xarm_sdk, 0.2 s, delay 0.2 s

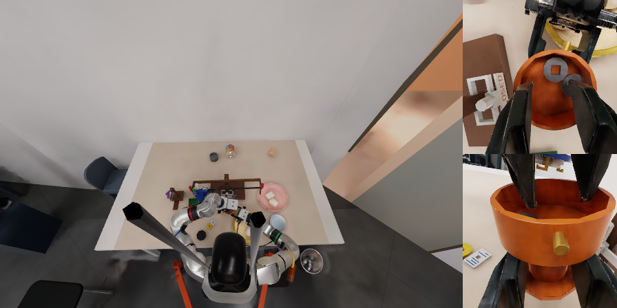R 304 18 114, 43 90 -8, 88 -40 26, 32. L 291 17 162, 15 -44 -88, -96 13 -24, 29. Camera -71 -6 1077, 63 2 -78, 3 -100 0
right.set_servo_cartesian([303.7, 18.1, 113.6, 107.6, -74.1, 137.5])
right.set_gripper_position(327)
left.set_servo_cartesian([291.2, 17.1, 162.1, -165.1, -23.8, -104.0])
left.set_gripper_position(299)

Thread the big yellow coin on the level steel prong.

right.set_servo_cartesian([303.5, 18.2, 113.5, 107.7, -74.1, 137.3])
right.set_gripper_position(0)
left.set_servo_cartesian([263.1, 62.0, 172.6, -168.7, -19.0, -91.3])
left.set_gripper_position(362)
